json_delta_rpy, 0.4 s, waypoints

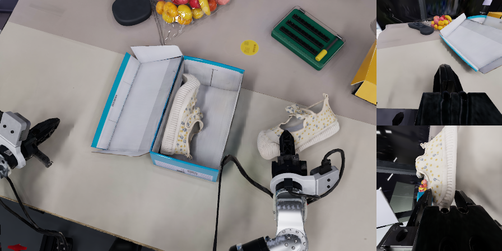R 438 -105 60, 89 24 -38, -29 -33 -90, 43. L 287 355 68, 91 -24 -34, -25 -97 1, 0. Camera 84 -36 883, 35 15 -93, 40 -92 0

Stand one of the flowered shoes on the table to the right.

{"right": {"position": {"x": 0.9, "y": 4.7, "z": -7.4}, "rotation": {"roll": 0.0, "pitch": -0.8, "yaw": 1.2}, "grip": 0.00}, "left": {"position": {"x": 0.0, "y": -0.2, "z": -0.1}}}
